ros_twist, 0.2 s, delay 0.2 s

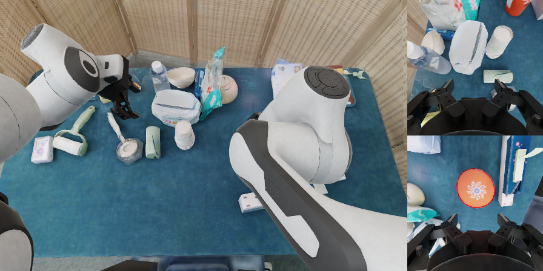R 430 -124 213, -1 13 -99, -97 -23 -2, 85. L 581 234 151, 7 -42 -91, -99 -16 0, 85. Camera 220 1 830, 37 2 -93, 7 -100 1

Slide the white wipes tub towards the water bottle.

right_twist: {linear: {x: 0.084, y: 0.098, z: -0.009}, angular: {x: 0.10, y: 0.01, z: -0.04}}
right_gripper: {position: 0.085}
left_twist: {linear: {x: 0.002, y: 0.002, z: -0.004}, angular: {x: 0.00, y: -0.01, z: 0.00}}
left_gripper: {position: 0.085}
